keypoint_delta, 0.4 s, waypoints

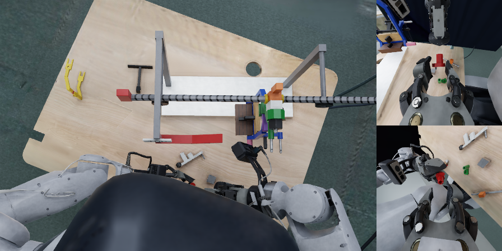R 56 913 -20, -80 60 9, 59 80 -5, 34. L 3 952 -10, 98 13 -11, -12 2 -99, 32. Camera 1092, 0 99 16, 100 0 0

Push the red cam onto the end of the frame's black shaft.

R500500500504505500498497501 L500500498504498531497499468
